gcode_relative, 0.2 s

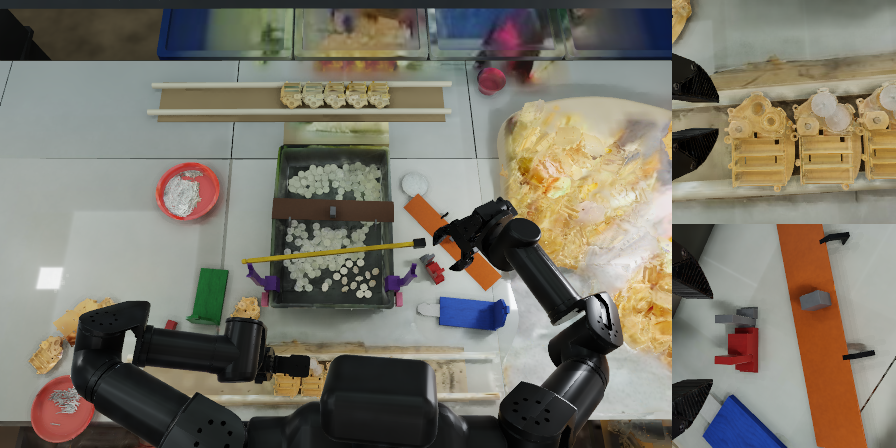R 453 -250 115, -12 23 -97, -87 -49 0, 72. L 161 234 74, 4 -4 -100, -100 7 -4, 23. Camera 74 59 1389, 35 0 -94, 0 -100 0

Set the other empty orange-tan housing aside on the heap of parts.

T1 G91 G1 X0.0 Y0.0 Z0.0 A0.0 B0.0 C0.0 S72.7
T2 G91 G1 X-16.8 Y-11.7 Z3.4 A1.2 B0.4 C1.1 S23.2
